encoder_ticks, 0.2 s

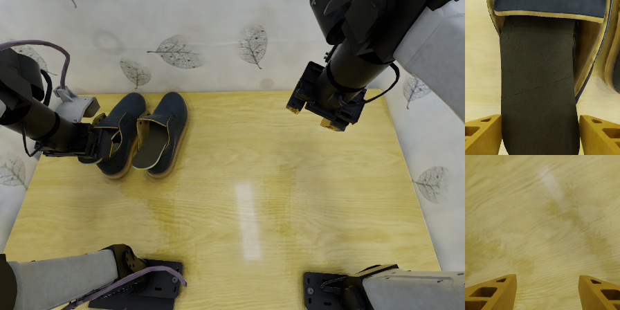R joints 20 93 91 -77 0 44, 307 -116 200, 18 7 -98, -39 -91 -14, 46. L joints 27 85 65 -64 1 24, 246 350 118, 11 4 -99, 4 -100 -4, 55. Camera 54 1 562, 41 6 -91, 7 -100 -4
2276,3106,3086,1170,2049,2544,46,2350,3013,2788,1321,2061,2326,55

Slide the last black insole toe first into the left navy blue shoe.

2276,3106,3086,1170,2049,2544,45,2346,3031,2772,1343,2072,2313,42
